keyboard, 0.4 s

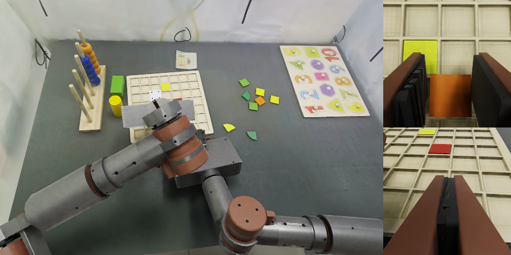R 49 535 270, -23 37 90, 97 0 25, 0. L -43 527 313, -10 86 50, 98 0 18, 25. Camera 564, 8 88 46, 100 -9 0

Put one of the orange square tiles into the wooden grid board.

L> d1 f3 x5
